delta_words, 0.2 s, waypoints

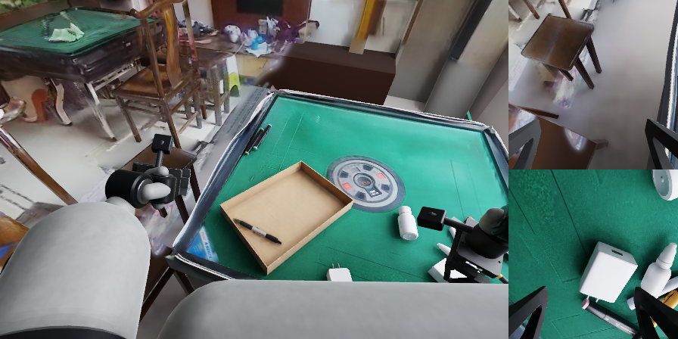R 416 525 227, -2 100 0, 65 1 76, 72. L -245 501 465, -13 66 74, 98 20 -1, 89. Base. Camera 605, -1 72 70, 100 1 0

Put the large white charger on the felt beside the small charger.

R right 6 down 2 away 2 cw 8 open 1 L right 0 B500500500
